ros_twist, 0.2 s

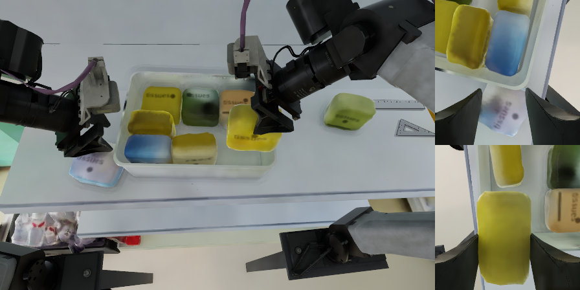R 227 -132 219, 8 64 -77, 99 -12 -1, 53. L 235 159 177, 16 -67 -73, -99 -14 -9, 51. Camera -32 -10 618, 46 -9 -88, -10 -99 5

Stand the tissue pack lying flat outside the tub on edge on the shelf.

right_twist: {linear: {x: -0.001, y: 0.000, z: 0.002}, angular: {x: 0.00, y: 0.00, z: 0.00}}
right_gripper: {position: 0.040}
left_twist: {linear: {x: 0.014, y: 0.111, z: -0.107}, angular: {x: -0.01, y: 0.19, z: 0.56}}
left_gripper: {position: 0.045}
